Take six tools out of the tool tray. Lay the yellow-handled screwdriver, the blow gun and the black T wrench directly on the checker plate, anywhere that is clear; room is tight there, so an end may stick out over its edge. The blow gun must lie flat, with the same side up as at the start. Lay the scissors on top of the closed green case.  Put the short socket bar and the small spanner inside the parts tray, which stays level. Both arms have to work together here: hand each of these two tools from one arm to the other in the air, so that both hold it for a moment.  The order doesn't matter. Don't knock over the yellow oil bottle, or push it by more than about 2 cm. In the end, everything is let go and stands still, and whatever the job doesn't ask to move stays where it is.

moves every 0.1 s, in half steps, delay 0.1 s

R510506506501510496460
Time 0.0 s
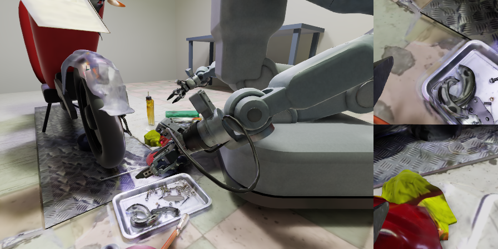C519 R470566553426558468460500592102e602490539 L469567358421557520525501597102e610483344

R522514511502522494460
R538522515504536490460
R548528518502546486470
R552526520501550484481
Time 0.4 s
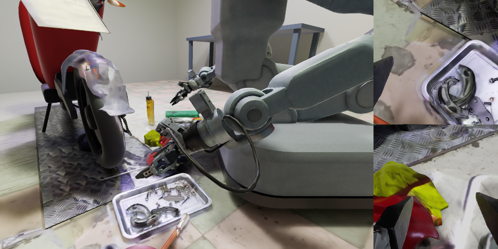C519 R475570557424564484479500598056e608491530 L469567358421557520525501597102e610483344

R554526521502552483491
R552526522499554483500
R552526520496554483500
R549528520494554486500e505512446
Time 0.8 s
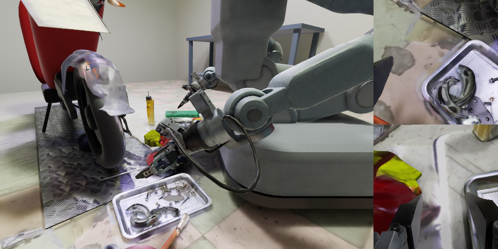C519 R489578563436575516523499597043e613494511 L469567358421557520525501597102e610483344

R545526521494554486500e498514458
R553532518492552485500
R549532517489554488500
R548530524489554488500e479526481
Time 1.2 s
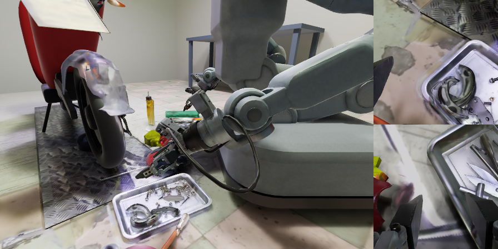C519 R499584568452582532555500583043e612499501 L469567358421557520525501597102e610483344

R547528526488554489500e489510525
R554532524487550488500
R554536521485552490500
R551536527485554492500e457540488
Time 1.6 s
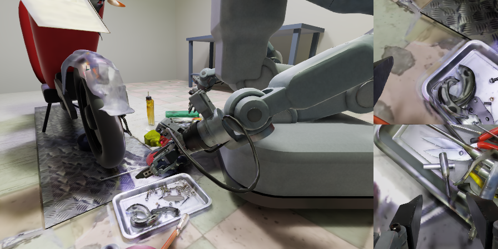C519 R510590573474588539583500555043e606504498 L469567358421557520525501597102e610483344

R553538528484554494500e451540489
R548538527486548495500
R540538525487542497500
R524542521491526498500e483510531
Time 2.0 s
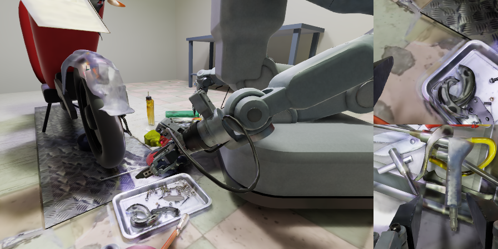C519 R521599579493593535598500519043e598512497 L469567358421557520525501597102e610483344

R511544521497514500500e507492555
R512528511
R508514497
R501504499
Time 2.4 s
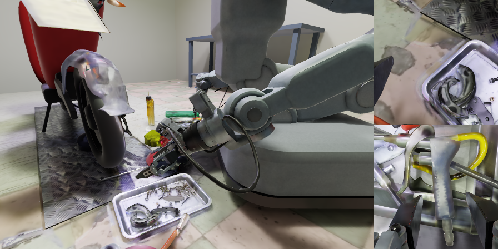C519 R522604581495594534599501513043e596513502 L469567358421557520525501597102e610483344

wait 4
R498516511500498500500
R496530523
R499540526e501488559
R498544520e505484566
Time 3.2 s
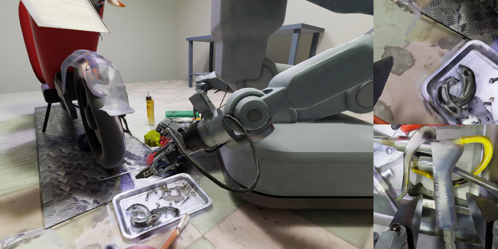C519 R521609585493594534599502513043e595512506 L469567358421557520525501597102e610483344

R506536514
R507530504
R501514501499498499460e504490528
R499504501500498500460e507488525
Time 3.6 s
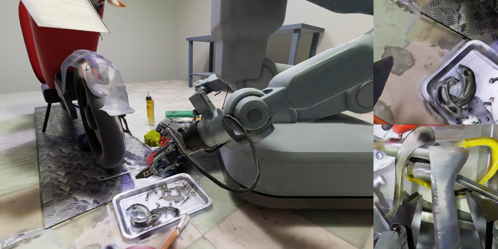C519 R521615586494594533599501514031e595511513 L469567358421557520525501597102e610483344

R503500503501498499470
R504502498499500499480
R504502498499500499480
R503502500500500500480
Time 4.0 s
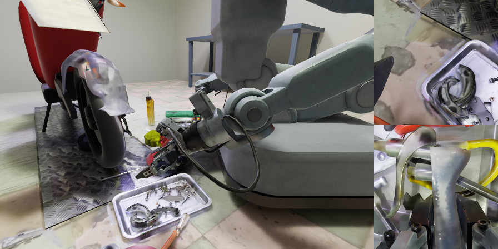C519 R521614587494594534599501515021e596509516 L469567358421557520525501597102e610483344

hold
hold
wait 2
R501482499
R500464497
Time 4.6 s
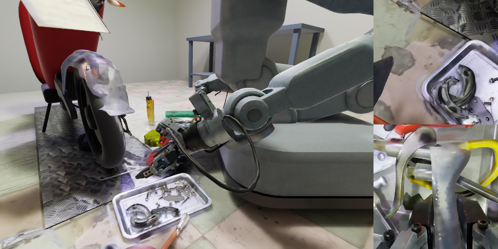C519 R522614586495594533599500514021e597508517 L469567358421557520525501597102e610483344

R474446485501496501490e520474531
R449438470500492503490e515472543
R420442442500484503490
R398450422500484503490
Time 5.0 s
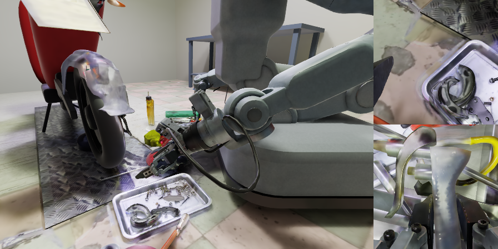C519 R518605582495594533599500517016e598506520 L469567358421557520525501597102e610483344

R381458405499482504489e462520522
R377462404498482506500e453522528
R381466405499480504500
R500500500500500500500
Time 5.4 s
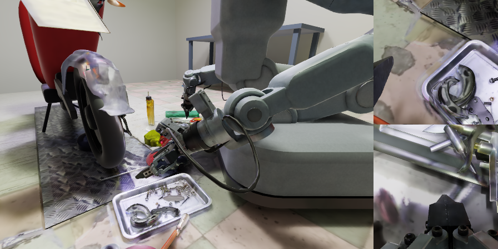C519 R497598564491594531596500528000e592509523 L469567358421557520525501597102e610483344

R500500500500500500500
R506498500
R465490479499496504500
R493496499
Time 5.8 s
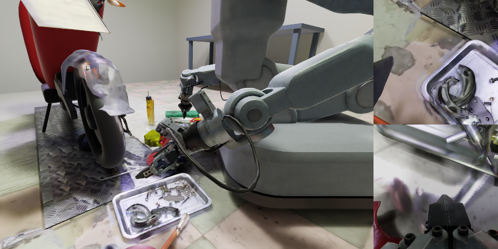C519 R495598562491595531596500529000e590511523 L469567358421557520525501597102e610483344

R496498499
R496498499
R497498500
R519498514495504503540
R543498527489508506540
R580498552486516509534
